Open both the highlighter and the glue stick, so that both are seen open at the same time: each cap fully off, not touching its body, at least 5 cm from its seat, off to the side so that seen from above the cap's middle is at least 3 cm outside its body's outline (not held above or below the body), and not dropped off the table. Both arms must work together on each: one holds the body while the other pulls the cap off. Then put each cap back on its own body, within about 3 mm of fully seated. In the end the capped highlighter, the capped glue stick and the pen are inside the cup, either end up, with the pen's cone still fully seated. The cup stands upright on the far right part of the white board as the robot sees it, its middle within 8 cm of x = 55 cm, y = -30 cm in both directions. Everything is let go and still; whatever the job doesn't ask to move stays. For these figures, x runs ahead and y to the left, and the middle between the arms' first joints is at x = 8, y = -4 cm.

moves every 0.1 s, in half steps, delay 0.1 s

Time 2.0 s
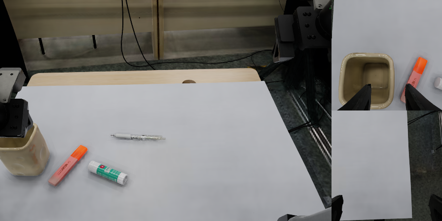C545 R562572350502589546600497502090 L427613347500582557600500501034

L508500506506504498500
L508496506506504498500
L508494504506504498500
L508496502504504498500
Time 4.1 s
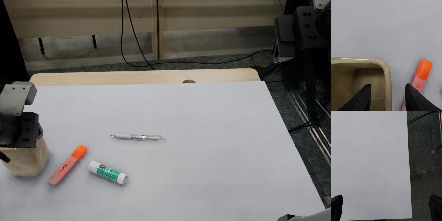C545 R562572350502589546600497502090 L428623350502581558600499498034

L497514510
L498518508
L498516506
L498514506
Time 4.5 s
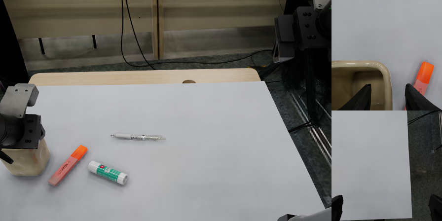C545 R562572350502589546600497502090 L428625351502581559600499497034

L498512506
L498510504
L496508502
L496506502
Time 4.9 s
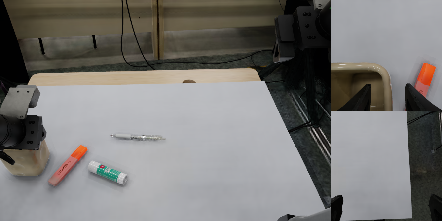C545 R562572350502589546600497502090 L428625352502580560600499497034

L496506500
L496506500
L498506500
L498504500
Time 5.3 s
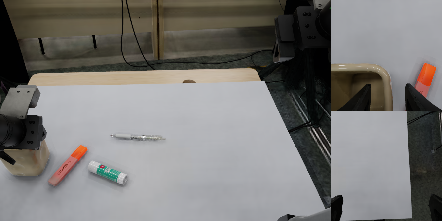C545 R562572350502589546600497502090 L428626352503581559600499497034

hold
L498500500500498500466
L498500498500498500466
L496500500500498500487
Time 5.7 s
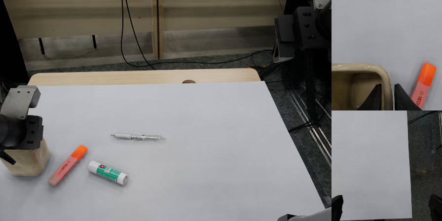C545 R562572350502589546600497501090 L428626352503581559600498498007

L496500500500500502493
L496500500500500502493
L498500500500500502493
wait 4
L497450512508500500493
L497400524516502503493
L530376538520506501493
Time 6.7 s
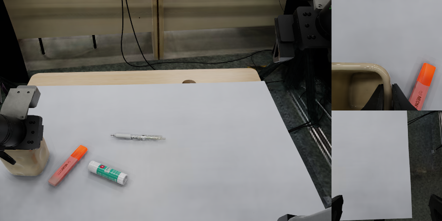C545 R562572350502589546600497501090 L429626351503582557600498498007

L563356557528512503493
L607380567530518502493
L631414563524518497493
L637440557518516495493
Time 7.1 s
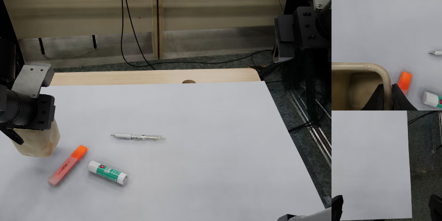C545 R562572350502589546600497501090 L444613356510579560599500485007

L635450561516512493493
L633438571520510493493
L636426579526508491493
L642420585531510490493
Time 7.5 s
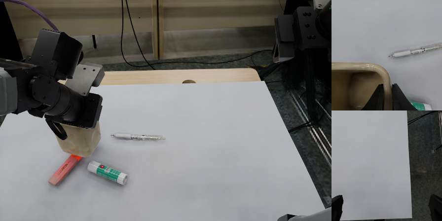C545 R562572350502589546600497501090 L470616360518583553595499470007

L646422583529512487493
L648426580527512487493
L650428576525514487493
L652426574525514485493
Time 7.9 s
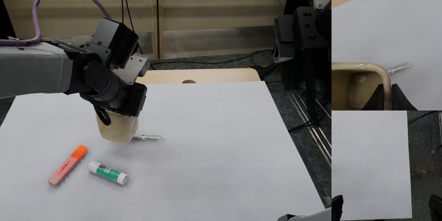C545 R562572350502589546600497501090 L493615367525582552591499459007

L655426572525516485493
L655426570523516485493
L657426566523518485493
L653428560521518487493
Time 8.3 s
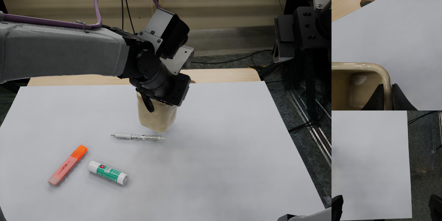C545 R562572350502589546600497501090 L514613373532580551587498450007

L649432556519520489493
L636434549516520491493
L626436542514520491493
L618436536512520491493
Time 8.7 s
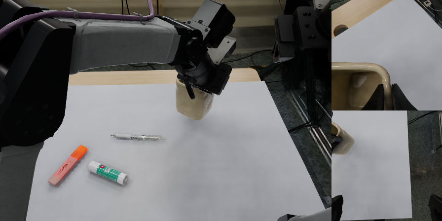C545 R562572350502589546600497501090 L536612380537578550582498442007

L617436532512520491493
L605454527512520491493
L591472521510518491493
L559498513510512493493
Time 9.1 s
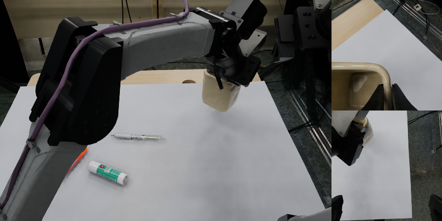C545 R562572350502589546600497501090 L553613385542578547576498435007

L537514512510508493493
L520506507508506492493
L518494509510504493493
L521482511510504491493
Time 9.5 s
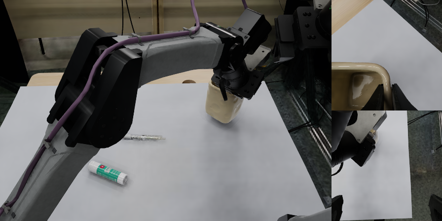C545 R562572350502589546600497501090 L552622383539581543575498434007

L521480513510504491493
L519488511508504492493
L516498509506504494493
L514506507504504496493
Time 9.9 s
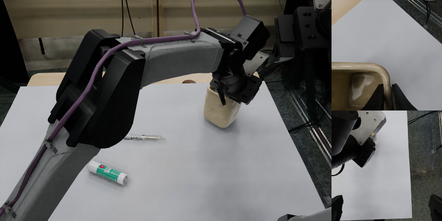C545 R562572350502589546600497501090 L552626382538583542575499434007

L512510505504504498493
L512504505504504496493
L512504505504504496493
L510504503
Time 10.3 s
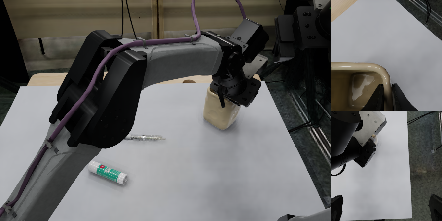C545 R562572350502589546600497501090 L552626382539582542575499434007

L508504502
L506504500
L506504500
L506504500
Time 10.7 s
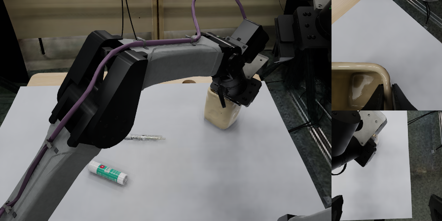C545 R562572350502589546600497501090 L553626383540581543575499433007

L504504498
L504504498
L504504500
hold
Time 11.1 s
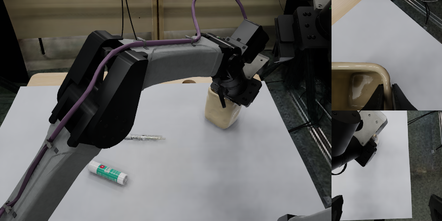C545 R562572350502589546600497501090 L553626383540581543574499433007

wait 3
L500502500500500502525
L500502500500500502525
L500502500498500502518
L500494498
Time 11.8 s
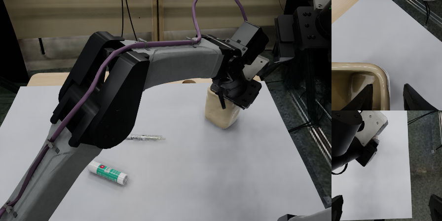C545 R562572350502589546600497501090 L553628383540581543574500432031

L500490498
L498492496
L494464494
L491438490
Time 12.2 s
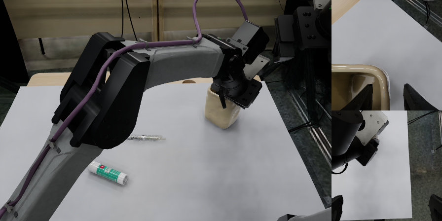C545 R562572350502589546600497501090 L553627383539582543574500432031

L491424488
L473414481502498498500
L455406472
L449406471504496496500
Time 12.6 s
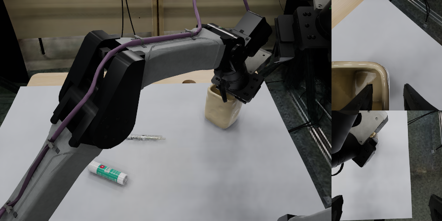C545 R562572350502589546600497501090 L550619380538583541574500432031

L435420471504494494500
L423448470504492494500
L439474477502494496500
L437476487506492492505
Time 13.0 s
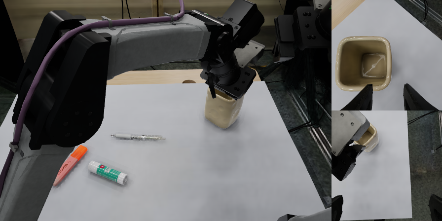C545 R562572350502589546600497501090 L541614373537584541574500433031

L434470493509490488505
L432470489508492490500
L432458489511490489500
L430456488513492487500
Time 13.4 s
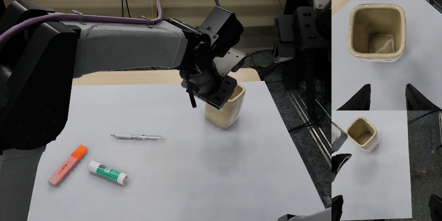C545 R562572350502589546600497501090 L530614369536583543576500435035

L421466480511492489500
L417472480510490491506
L417474480510490491506
L417478478510492491500
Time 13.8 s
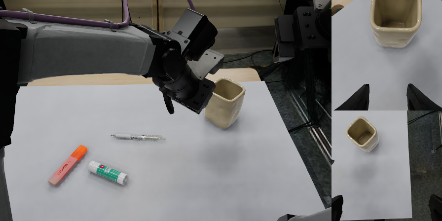C545 R562572350502589546600497501090 L519614365536582545579500438040

L435480485510494491500
L435482487510494491500
L433488483510494493500
L419494474508494492500
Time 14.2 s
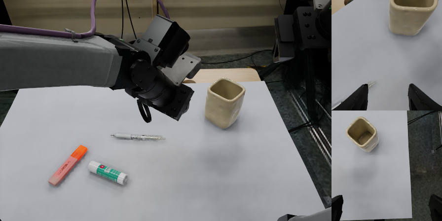C545 R562572350502589546600497501090 L505614361534580549581500442040

L437490479508496492500
L439492479508496492500
L437498477508498492500
L421508470506496494500
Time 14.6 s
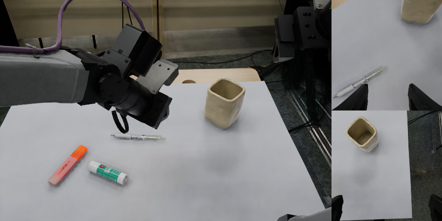C545 R562572350502589546600497501090 L496615357534579551583500444040

L435502477506496494500
L439502479508498492500
L439508475508498492500
L426518468508498494500
